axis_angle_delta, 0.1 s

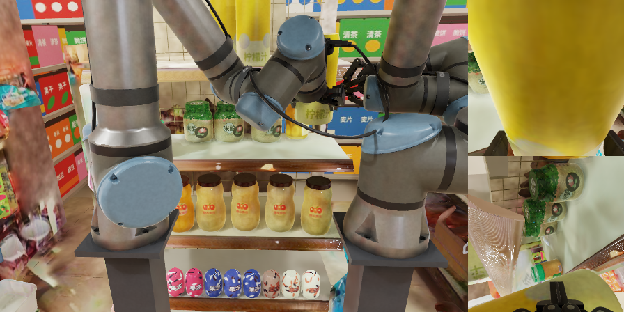R 311 -203 219, 48 80 -36, -29 -24 -93, 0. L 263 -141 194, 81 -23 -54, -28 -96 -1, 87. Camera -574 -11 380, 93 8 -36, 7 -100 -2

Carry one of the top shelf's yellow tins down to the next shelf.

right position: -0.1 0.2 -1.6; rotation: 0.45 0.10 0.89 1.0; gripper: 0.0
left position: 0.0 -0.3 -1.4; rotation: -0.80 -0.14 0.59 0.7; gripper: 4.7
